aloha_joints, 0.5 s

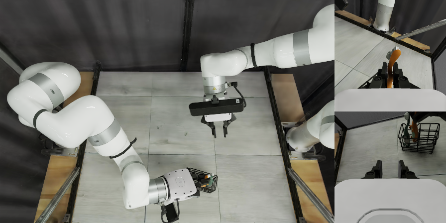R joints -21 8 7 62 38 83 -115, -43 -134 198, -71 -19 -68, 0 96 -27, 29. L joints -1 30 -33 61 123 62 24, -206 -76 152, 25 -92 -29, -90 -33 27, 10. Camera -328 64 981, 43 1 -90, 2 -100 0
[-0.017, 0.519, -0.579, 1.058, 2.142, 1.079, 0.419, 0.11, -0.374, 0.141, 0.125, 1.074, 0.670, 1.456, -2.008, 0.33]

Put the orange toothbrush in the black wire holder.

[-0.031, 0.561, -0.564, 1.066, 2.166, 1.100, 0.396, 0.00, -0.374, 0.141, 0.125, 1.074, 0.670, 1.456, -2.008, 0.33]
